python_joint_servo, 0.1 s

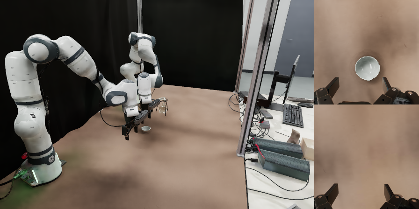R joints 43 4 2 -141 0 145 52, 339 -190 112, 0 0 -100, -15 -99 0, 88. L joints -22 23 -33 -123 22 139 -57, 323 72 82, 0 3 -100, -23 -97 -3, 87. Camera 826 -1097 767, -31 86 -40, 94 33 0
right.servo_j([0.757, 0.062, 0.029, -2.467, -0.003, 2.534, 0.908])
right.gripper.move(0.088)
left.servo_j([-0.390, 0.401, -0.581, -2.150, 0.378, 2.427, -0.999])
left.gripper.move(0.087)

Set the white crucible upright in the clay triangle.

left.servo_j([-0.397, 0.422, -0.579, -2.145, 0.382, 2.464, -1.014])
left.gripper.move(0.088)
